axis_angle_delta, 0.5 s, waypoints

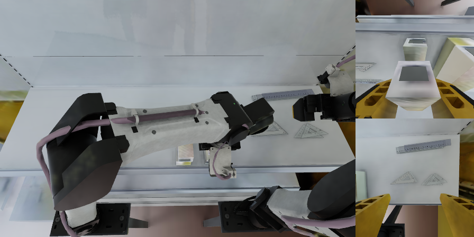R 248 -400 168, 40 0 -92, 0 -100 0, 93. L 198 -122 90, 28 -6 -96, -1 100 -6, 44. Camera -28 -2 620, 50 -2 -87, -2 -100 1

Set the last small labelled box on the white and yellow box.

right position: 0.0 0.0 0.0; gripper: 9.4
left position: -0.2 -0.2 -0.9; rotation: 0.91 0.14 -0.39 1.0; gripper: 3.9
